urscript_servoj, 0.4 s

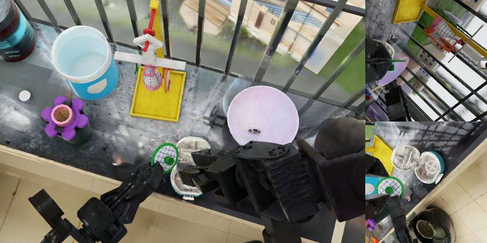R joints -62 -55 87 -139 62 -17 59, 305 -9 167, 37 44 -82, -38 88 29, 29. L joints 29 27 -7 -116 46 15 -35, 318 56 120, 56 -82 -12, -59 -49 64, 3. Camera 174 34 891, 28 -6 -96, -21 -98 0
servoj([-1.0831, -0.9615, 1.5134, -2.4218, 1.0844, -0.2991, 1.0380]) # right
rq_move(184) # right
servoj([0.5143, 0.4634, -0.1252, -2.0201, 0.8000, 0.2684, -0.6054]) # left
rq_move(248) # left

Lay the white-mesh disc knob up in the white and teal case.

servoj([-1.0809, -0.9469, 1.5085, -2.4152, 1.1113, -0.2966, 1.0188]) # right
rq_move(183) # right
rq_move(255) # left
